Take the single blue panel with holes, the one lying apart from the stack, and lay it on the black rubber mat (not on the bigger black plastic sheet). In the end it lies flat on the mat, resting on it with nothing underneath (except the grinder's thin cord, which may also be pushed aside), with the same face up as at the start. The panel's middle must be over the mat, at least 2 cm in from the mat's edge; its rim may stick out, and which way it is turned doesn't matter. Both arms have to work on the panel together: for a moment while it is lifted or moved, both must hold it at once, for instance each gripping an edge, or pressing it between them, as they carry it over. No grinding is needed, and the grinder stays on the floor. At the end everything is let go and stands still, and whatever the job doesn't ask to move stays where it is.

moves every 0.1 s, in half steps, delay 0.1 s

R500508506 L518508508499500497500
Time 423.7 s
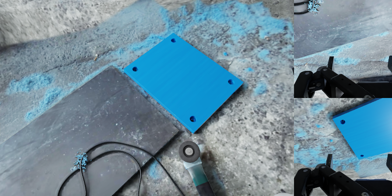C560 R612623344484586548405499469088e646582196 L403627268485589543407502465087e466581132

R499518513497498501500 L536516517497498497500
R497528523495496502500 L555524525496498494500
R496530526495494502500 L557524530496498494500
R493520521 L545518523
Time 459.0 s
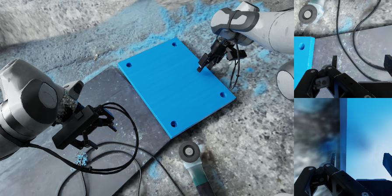C560 R568716410463590476424456452078e603597322 L469669306552584483427533440077e445557211

R480492492
R485494489
R481492488
R476492484
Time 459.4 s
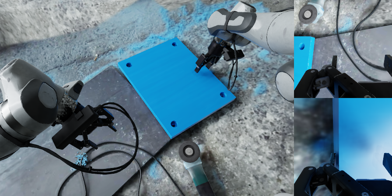C560 R566716410464591477424458451078e602596321 L468669306552584483427533440077e445557211

R471492481
R466492477
R462492476
R464492476
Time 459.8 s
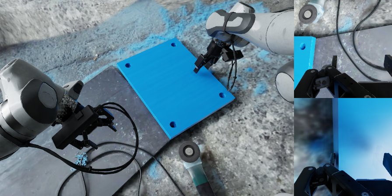C560 R564716409465591478424458451078e601595320 L468669306552584483427533440077e445557211

R466492477496500505500
R467494475496500505500
R465494475
R463494474
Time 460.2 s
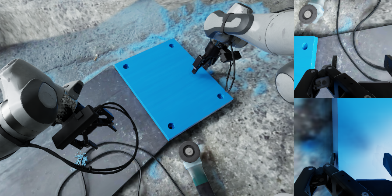C560 R562715408465591477424458451078e600595320 L468669306552584483427533440077e445557211

R461494473
R463494474
R465494475
R465492475
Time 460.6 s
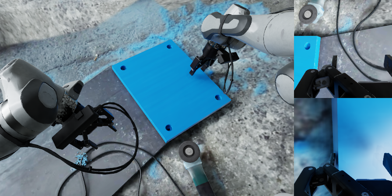C560 R559715406465591477424458451078e599594319 L468669306552584483427533440077e445557211

R464492476
R462494476
R462494476
R463494474
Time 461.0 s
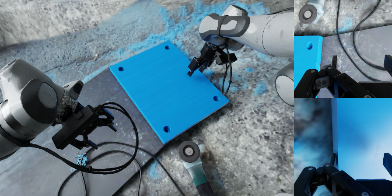C560 R556715404465591477424458451079e598593318 L468669306552584483427533440077e445557211

R464492472
R463492474
R463492474
R462492476
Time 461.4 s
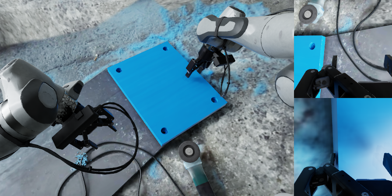C560 R554715402465591477424458451079e597592317 L468669306552584483427533440077e445557211

R462492476
R463492474
R463492474
R463492474
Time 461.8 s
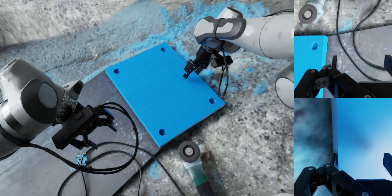C560 R551715401465591477424458451079e597592316 L468669306552584483427533440077e445557211

R461492475
R466492477
R466492477
R466490477
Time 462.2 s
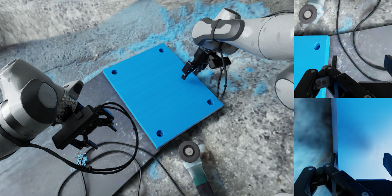C560 R549715399465591477424458451079e596591315 L468669306552584483427533440077e445557211

R466492477
R470492479
R475492483
R476492484
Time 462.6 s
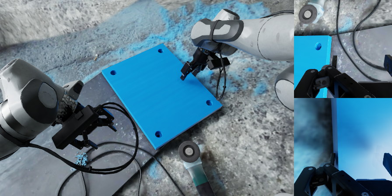C560 R548715398465591477424458451079e596591315 L468669306552584483427533440077e445557211

R476492484
R476492484
R476492484
R476492484
R476492484
R476492484
R476492484
R476492484
R476492484
R476492484
R475490483
R473488482
R469488481
R467488480
R463490480
R463490480
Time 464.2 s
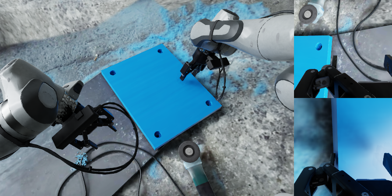C560 R547715398465591477424458451079e595591315 L468669306552584483427533440077e445557211

R461490479
R461490479
R460490477
R460490477
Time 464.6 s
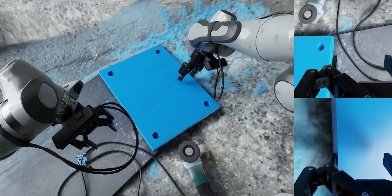C560 R545715397465591477424458451079e595591314 L468669306552584483427533440077e445557211

R460488477
R458486476
R458484476
R457482478
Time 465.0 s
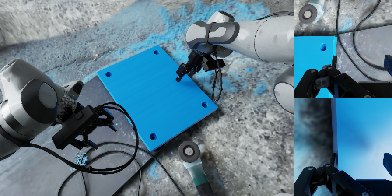C560 R542715395465591477424458451079e594591313 L468669306552584483427533440077e445557211

R461482479
R460480481
R459480479
R457482478
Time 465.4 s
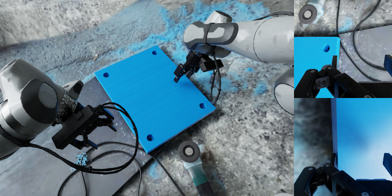C560 R539714394465591477424458451079e593590313 L468669306552584483427533440077e445557211

R457482478
R459482479
R461482479
R459484479
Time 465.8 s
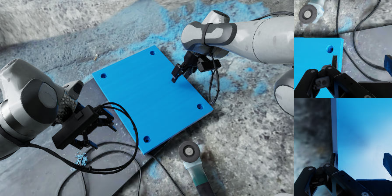C560 R536712393465591477424458451079e593589312 L468669306552584483427533440077e445557211

R459484479
R457484478
R500500500500500500500
R500500500
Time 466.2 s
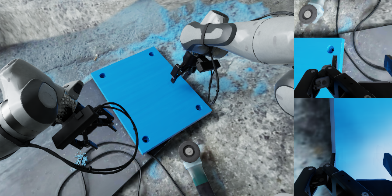C560 R536712392466591477423458451078e593589311 L468669306552584483427533440077e445557211

R509506504
R506504502
R504502502
hold
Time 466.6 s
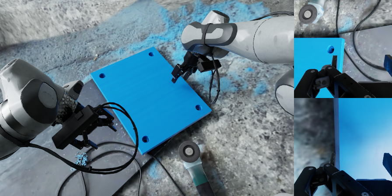C560 R537712393466591477423458451078e593589312 L468669306552584483427533440077e445557211

hold
hold
hold
R501506503499498502500
R505514504
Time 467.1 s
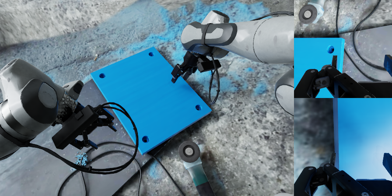C560 R537712393465591476424458451078e593589312 L468669306552584483427533440077e445557211

R506520507498498504500
R503520508498496506500
R490508498
R479498489
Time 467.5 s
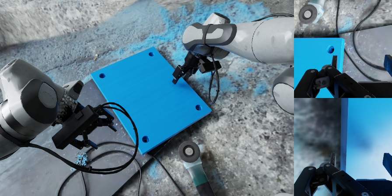C560 R538716393464590475426456450078e593591314 L468669306552584483427533440077e445557211

R472492484
R479492487
R482488486
R478482484
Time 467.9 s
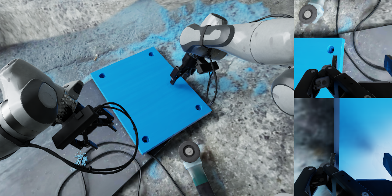C560 R535715392464590475426456449078e593591313 L468669306552584483427533440077e445557211

R474476480
R470476479
R467476475
R465476475
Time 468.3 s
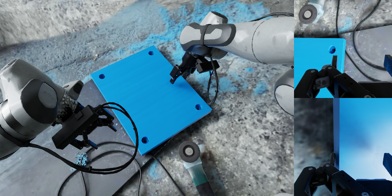C560 R535713392465590476425457449079e593589312 L468669306552584483427533440077e445557211

R465478475
R467480480
R468484482
R466486482
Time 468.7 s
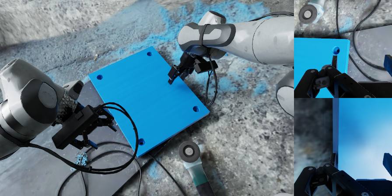C560 R532711390465590476425457450078e592588311 L468669306552584483427533440077e445557211

R465488479
R465488479
R467488480
R465488479
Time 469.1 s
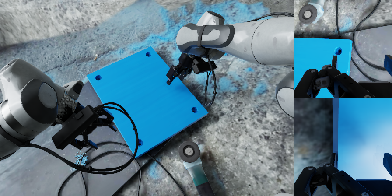C560 R530711389465590476425457449079e592588310 L468669306552584483427533440077e445557211

R464488478
R464490478
R465490479
R466490477
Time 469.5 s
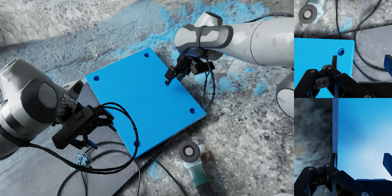C560 R529710388465590476425457449079e591588309 L468669306552584483427533440077e445557211

R464490476
R462490476
R462490476
R500500500500500500500
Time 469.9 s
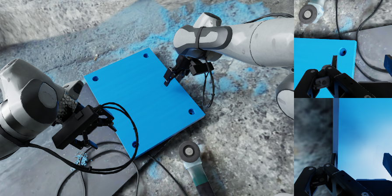C560 R528710387465590476425457450078e591587309 L468669306552584483427533440077e445557211

R500500500
hold
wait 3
R495500496499502502500
R492502494
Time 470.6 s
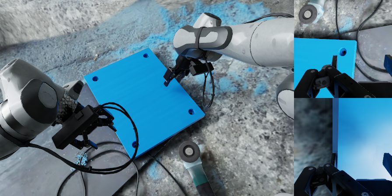C560 R527710387465590476425457450078e591587309 L468669306552584483427533440077e445557211

R487498490499504502500
R479496487
R476494484
R474492480
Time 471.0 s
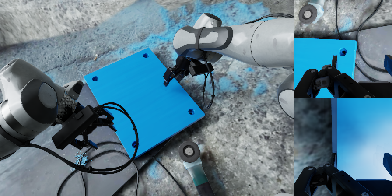C560 R527710387464591477424458451078e591587309 L468669306552584483427533440077e445557211

R470492479
R466490477
R464488476
R500500500500500500500
